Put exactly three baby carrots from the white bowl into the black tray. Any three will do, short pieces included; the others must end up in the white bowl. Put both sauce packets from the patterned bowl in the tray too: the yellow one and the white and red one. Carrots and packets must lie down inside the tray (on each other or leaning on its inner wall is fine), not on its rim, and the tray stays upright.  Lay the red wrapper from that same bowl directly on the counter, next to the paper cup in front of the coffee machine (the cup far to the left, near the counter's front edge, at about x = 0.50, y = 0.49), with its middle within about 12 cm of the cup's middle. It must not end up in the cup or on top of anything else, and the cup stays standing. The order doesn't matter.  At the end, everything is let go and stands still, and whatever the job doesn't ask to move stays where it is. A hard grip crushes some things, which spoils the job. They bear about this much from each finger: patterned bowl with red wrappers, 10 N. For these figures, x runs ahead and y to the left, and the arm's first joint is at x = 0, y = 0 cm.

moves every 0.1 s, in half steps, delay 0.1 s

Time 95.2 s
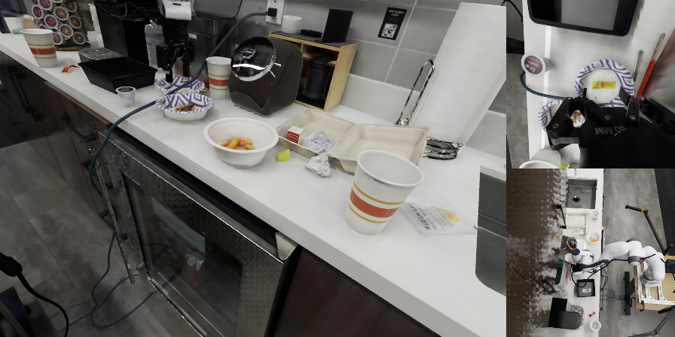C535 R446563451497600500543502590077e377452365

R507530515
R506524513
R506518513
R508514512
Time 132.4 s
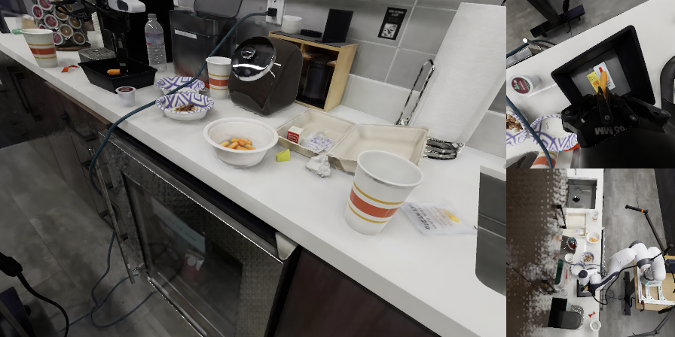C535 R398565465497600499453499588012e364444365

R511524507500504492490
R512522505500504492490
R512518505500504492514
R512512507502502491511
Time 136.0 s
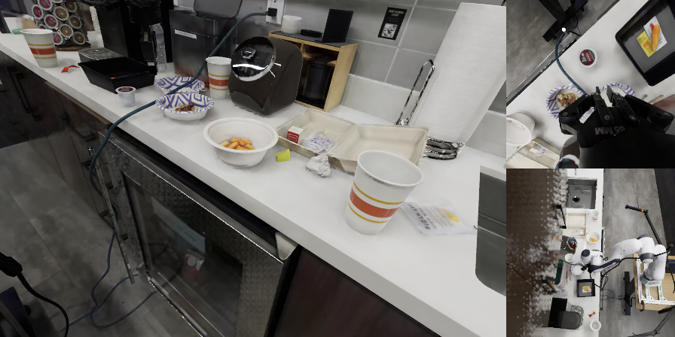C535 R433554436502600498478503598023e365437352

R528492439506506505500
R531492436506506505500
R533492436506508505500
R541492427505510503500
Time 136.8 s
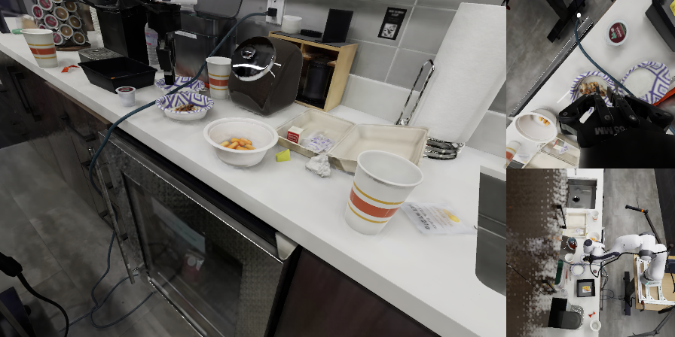C535 R450554419502600497489503599023e369437347

R529492443506506505500
R533492444506506505500
R536492445506508505500
R546492438506508505500
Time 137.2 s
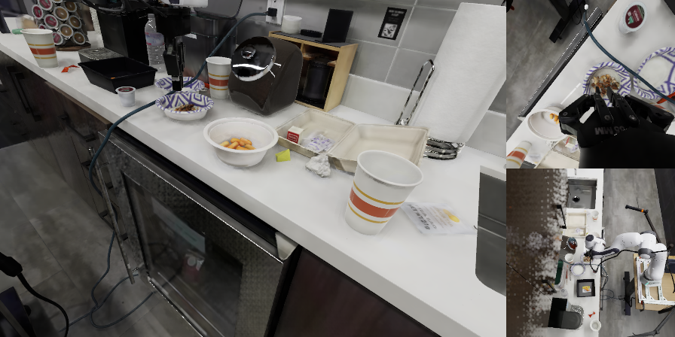C535 R457554410501600497495503600023e370437345

R536494452506506505500
R539496451506506505500
R544500451506508505500
R552502445504510505500
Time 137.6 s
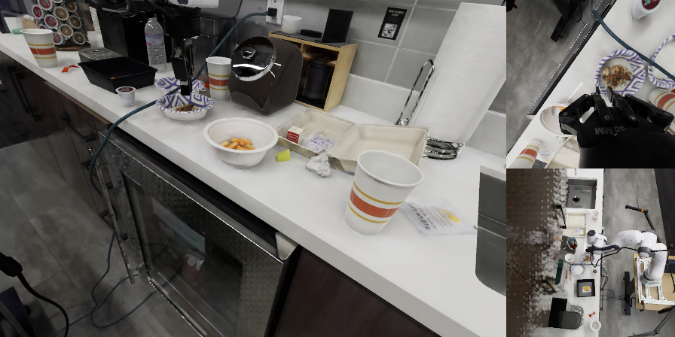C535 R465553401502600498500502600023e372437343

R541502456504506505500
R544502453504506507500
R546502453504508507500
R552502445504510507500
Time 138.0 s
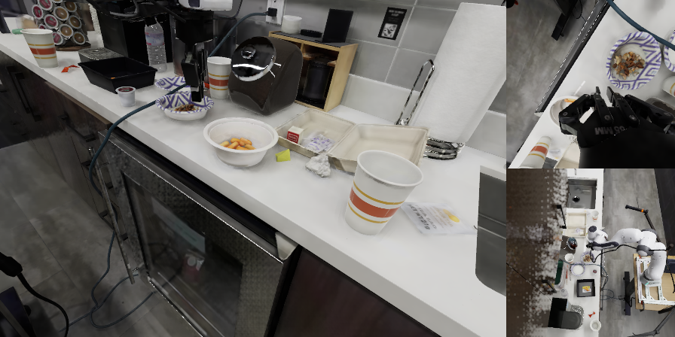C535 R473553393503600498506502600023e375438342

R539502455504506507500
R540502453505506509500
R541500450505508509500
R550500443505510509500
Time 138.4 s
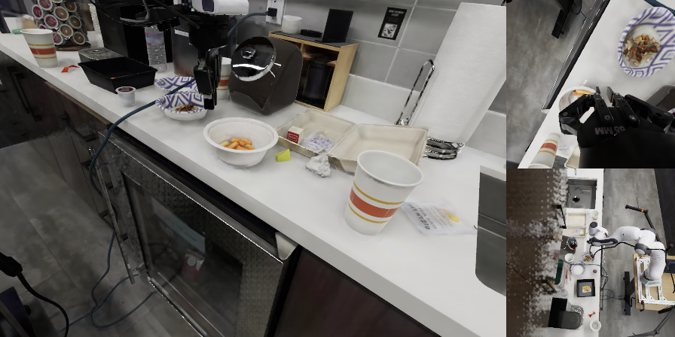C535 R481553384504600498512502599023e378440341

R539500455505506509500
R541502454505506509500
R543502454505506509500
R544502453505508509500
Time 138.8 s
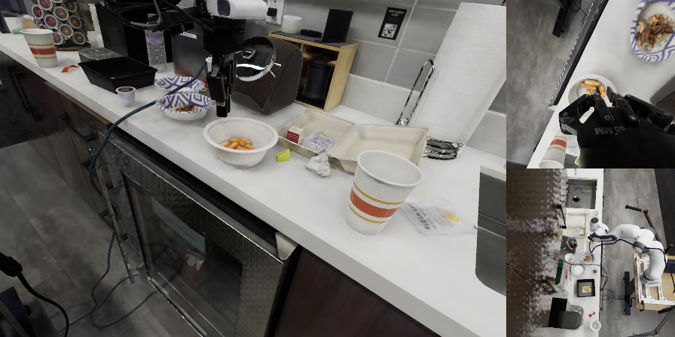C535 R490553375504600498518502598023e383443340

R539502457505506509500
R531510466505504509500
R524514476505504509500
R516518483505502509500
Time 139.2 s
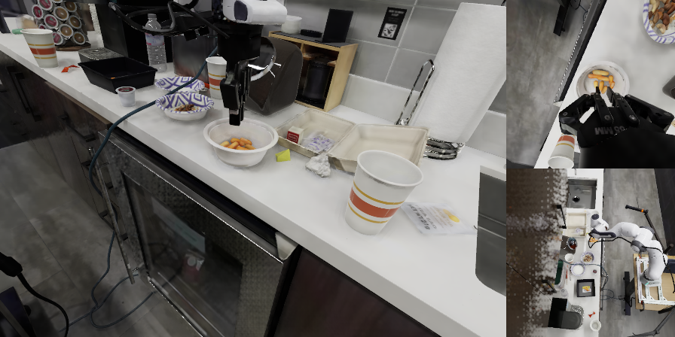C535 R496554369503600497522502598023e386445339

R511516486507502508500
R507514489507502508500
R505510490507500508500
R505508490506500507500
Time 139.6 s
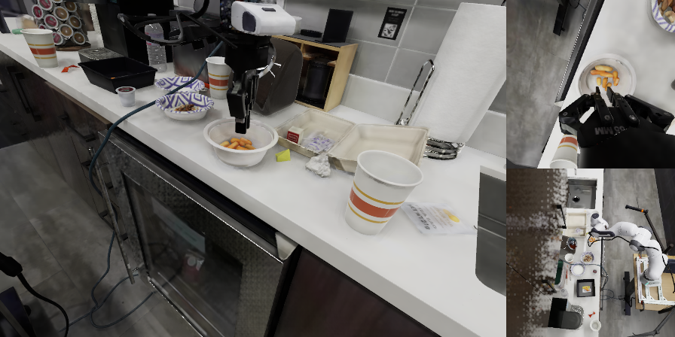C535 R500557366503600497524502597023e389448339

R503508491506500507500
R502508491506500507500
R498506494506500507500
R498504499506498507500
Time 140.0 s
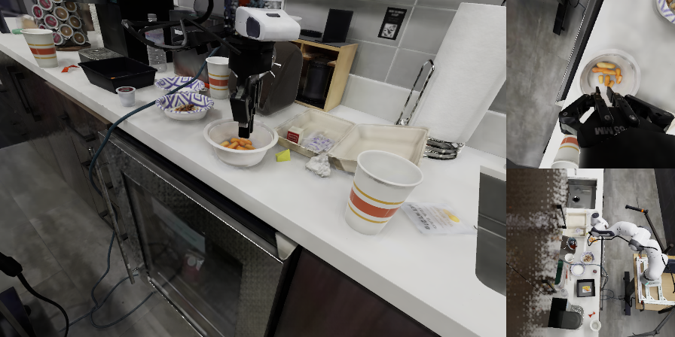C535 R501558365503600497526502597023e390449339

R496502501506498507500
R494500502506498507500
R492500502506498507500
R492498500506498507500
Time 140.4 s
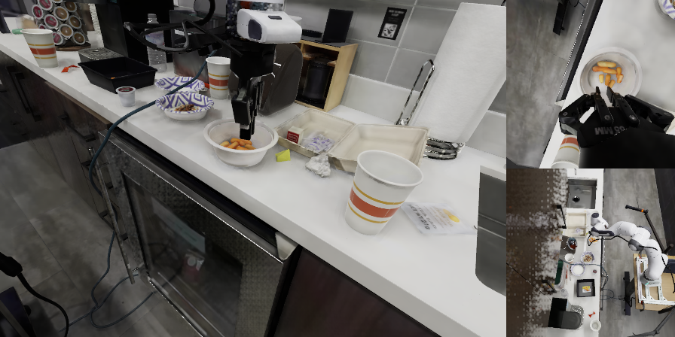C535 R502559365503600497526502597023e391450339

R492498500504498507500
R494498500504498505500
R496500501
R497500503
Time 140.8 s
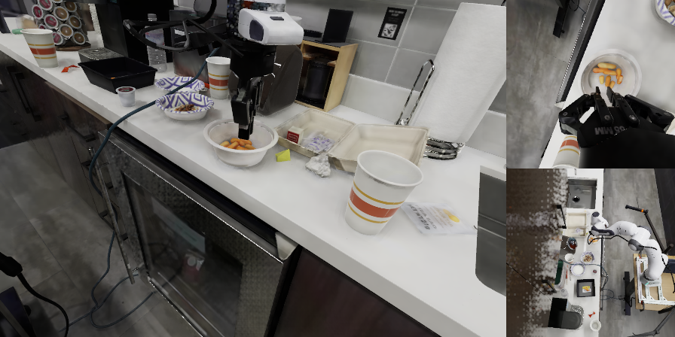C535 R501558364500600499525501597023e391450339

R497502505
R499500504
hold
hold
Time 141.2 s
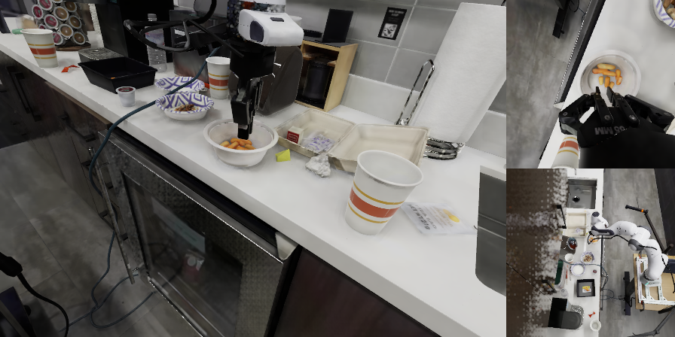C535 R501558365500600500525500597023e391450338

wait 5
R496518499
R492534500
R492546500
R494552500
R498548501
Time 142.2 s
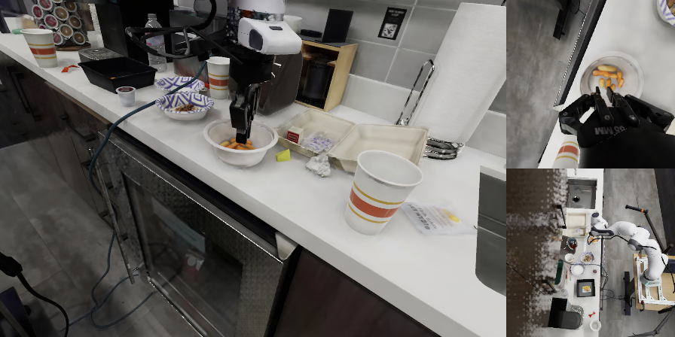C535 R500562365498600499524501597023e392451339

R502542501
R504534501500502494500
R504530501502502493500
R502526501502502493500
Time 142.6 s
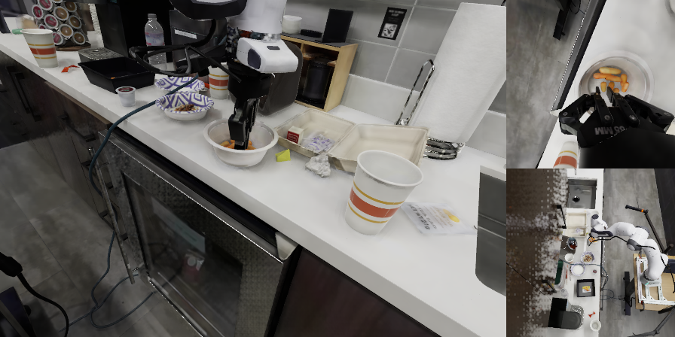C535 R499568365497600499524502597023e394453339

R502526501503502495500
R501526502503502495500
R502524501503502495500
R503518503502502493500
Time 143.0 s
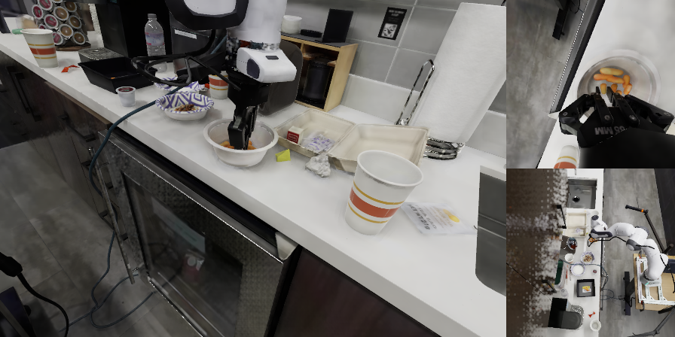C535 R499571365497600499525502597023e395455340

R503512503502502493500
R504508505502502493500
R504504505502502493500
R504504505500502494500
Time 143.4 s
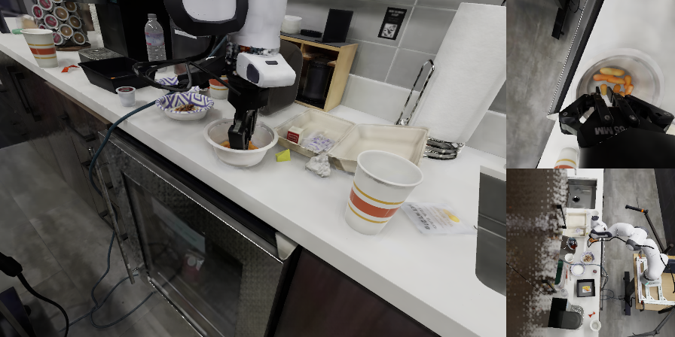C535 R500572365497600499525502597023e396455340

R504504505
R504504505501502496477
R503504503501502496477
R503504503501502496480
R503504503501502496487
